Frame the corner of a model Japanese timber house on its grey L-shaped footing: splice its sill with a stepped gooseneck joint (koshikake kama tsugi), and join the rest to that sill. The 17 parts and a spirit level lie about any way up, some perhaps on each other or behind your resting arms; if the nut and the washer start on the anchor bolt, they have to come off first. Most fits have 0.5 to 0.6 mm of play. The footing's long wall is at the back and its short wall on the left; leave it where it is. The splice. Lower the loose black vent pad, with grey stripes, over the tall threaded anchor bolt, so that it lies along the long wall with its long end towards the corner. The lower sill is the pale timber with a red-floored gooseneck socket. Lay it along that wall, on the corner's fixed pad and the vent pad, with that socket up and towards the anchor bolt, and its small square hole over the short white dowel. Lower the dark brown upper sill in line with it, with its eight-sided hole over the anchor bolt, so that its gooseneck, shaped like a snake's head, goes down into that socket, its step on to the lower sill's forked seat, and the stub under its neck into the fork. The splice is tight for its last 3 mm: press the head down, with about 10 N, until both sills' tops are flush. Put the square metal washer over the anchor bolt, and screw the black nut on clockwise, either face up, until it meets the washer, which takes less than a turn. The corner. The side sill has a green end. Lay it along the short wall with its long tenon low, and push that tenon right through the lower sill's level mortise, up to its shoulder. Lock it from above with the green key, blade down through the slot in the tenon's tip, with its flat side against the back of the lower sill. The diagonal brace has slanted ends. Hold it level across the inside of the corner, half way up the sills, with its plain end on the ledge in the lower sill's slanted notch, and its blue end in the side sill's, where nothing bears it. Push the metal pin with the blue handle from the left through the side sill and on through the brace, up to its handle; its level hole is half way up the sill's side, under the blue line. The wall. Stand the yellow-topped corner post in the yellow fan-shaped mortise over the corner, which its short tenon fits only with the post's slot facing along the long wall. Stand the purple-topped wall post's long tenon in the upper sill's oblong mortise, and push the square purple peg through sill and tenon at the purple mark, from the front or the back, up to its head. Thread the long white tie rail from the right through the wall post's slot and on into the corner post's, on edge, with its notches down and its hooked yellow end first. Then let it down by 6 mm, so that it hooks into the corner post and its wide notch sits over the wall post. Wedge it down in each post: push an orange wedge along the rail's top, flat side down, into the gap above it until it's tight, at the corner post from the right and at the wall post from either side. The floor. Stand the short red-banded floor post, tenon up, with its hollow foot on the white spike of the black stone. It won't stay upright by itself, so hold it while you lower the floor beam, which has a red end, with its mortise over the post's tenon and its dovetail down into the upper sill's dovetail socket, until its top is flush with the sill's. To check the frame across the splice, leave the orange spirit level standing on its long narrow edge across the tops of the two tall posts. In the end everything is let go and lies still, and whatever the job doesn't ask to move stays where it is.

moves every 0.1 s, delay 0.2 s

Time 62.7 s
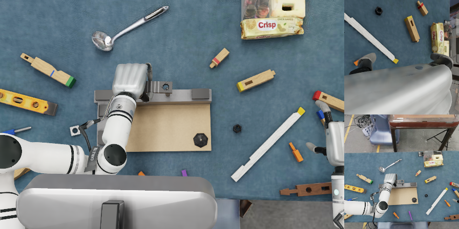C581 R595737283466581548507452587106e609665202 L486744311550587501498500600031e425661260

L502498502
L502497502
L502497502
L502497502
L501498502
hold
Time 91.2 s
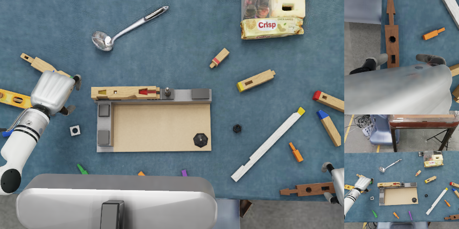C581 R611763245481598502493496600056e610660197 L435739301533594499530490595041e390640239

R501504494 L473495493503507503500
R500503496 L474495494503508503500
R501502497 L471492491503510501500
R501503496499500499500 L459492490504511504500
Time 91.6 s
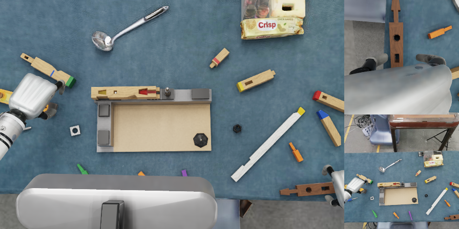C581 R612764243482598500492499600056e610660197 L424736299532595500540487591041e384638231

R499503496 L474496493503508503500
R498503497 L477496493503508502500
R499502498 L478494492502508500500
R499502498 L475497492502507502500
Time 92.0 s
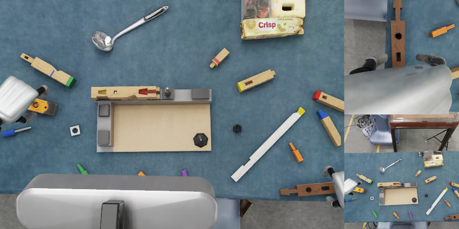C581 R613765242483599499491499600056e610660197 L413733296530595500551484585042e381637226

R499502498 L482497493502506501500
R498502498 L486498494501505501500
R499501499 L490500496501503501500
L492500496501503500500
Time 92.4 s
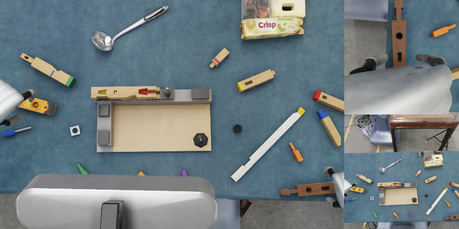C581 R613765242483599499492500600056e610660197 L404730293529596500559482579042e380638225

L493500495
L492500496500503500500
L493500496
L493500496500502500500
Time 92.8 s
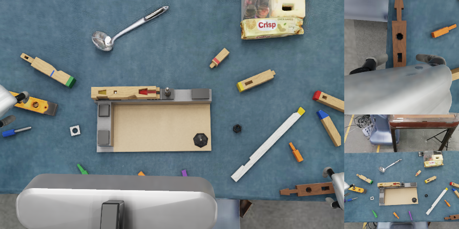C581 R613765241483599499492500600056e610660197 L402729292529596500562481577042e380639225

L493500495500502500500
L495501496
L498502497
L500502497
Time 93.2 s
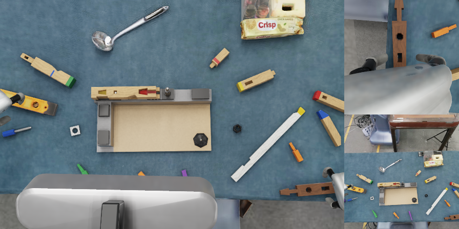C581 R613765241483599499492500600056e610660197 L399729292528596500564481575042e379640225

L500502497
L500502498
L500502499
hold
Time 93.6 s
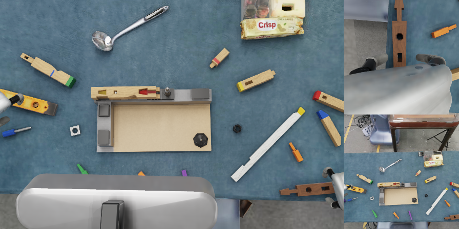C581 R613765241483599499492500600056e610660197 L399729291529596500564481575042e379640225

hold
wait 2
R499509500499500500500
R499516499
R499518499
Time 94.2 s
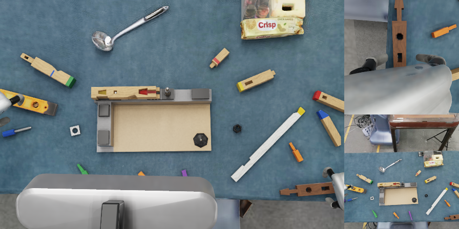C581 R613766241483599499492500600056e610662197 L399729291529596500564481575042e379641225

R500514500
R500511501
R501509501
R501508501
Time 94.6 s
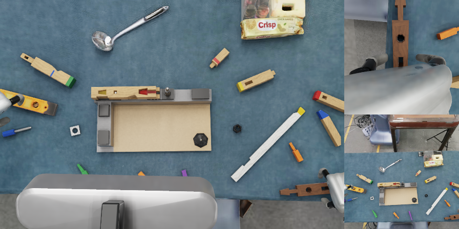C581 R612772241483598498491501600056e609666197 L399729291529596500564481575042e379641225

R501508501
R500507501
R501504501
R501503501500500500483
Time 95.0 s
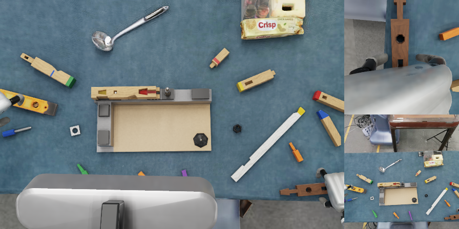C581 R612775241483598498491501600056e609670196 L399729291529596500564481575042e379641225

R501502501500500500483
R500502501500500500487
R500501500500500500494
R500501500500500500468
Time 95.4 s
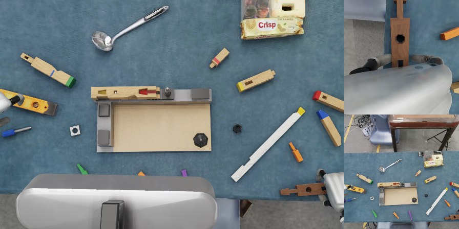C581 R612776241483598498491501600036e609671196 L399729291529596500564481575042e379641225

R500501501500500500472
R500500501500500500473
R500500500500500500473
R500500500500500500473
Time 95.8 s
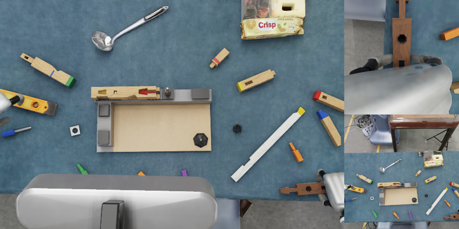C581 R612776241483598498491500600032e609670196 L399729291529596500564481575042e379641225

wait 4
R500493500
R500485500
R502472505500501500490
R502463510
R497460524500503501490
R493460536499505503490
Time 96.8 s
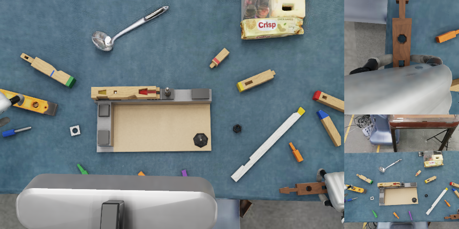C581 R610770242481598498492501600032e609664198 L399729291529596500564481575042e379641225

R489460545500505504490
R489461545500505504490
R488461545499505504490
R489460545499505503490
